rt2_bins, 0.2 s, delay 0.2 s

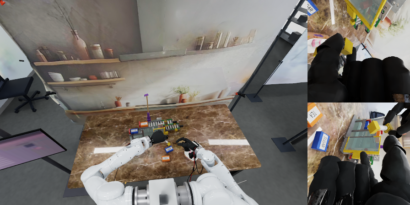R 364 -171 213, 30 93 23, -67 4 74, 44, tips -3 -112 212, 8 -173 198, -24 -127 100, -12 -129 91, 9 -120 82. L 413 -54 245, 27 -35 -89, 50 -74 45, 19, tips -19 128 202, -11 150 191, -28 125 101, -16 122 93, 2 118 86. Camera -85 28 1237, 66 -3 -75, -7 -100 -2

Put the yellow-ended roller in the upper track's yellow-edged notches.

0 128 128 128 128 128 128 140 128 128 128 128 128 128 128 128 128 128 128 128 128 128 128 128 127 128 128 129 127 255 128 128 128 128 128 128 128 128 128 128 128 128 128 128 128
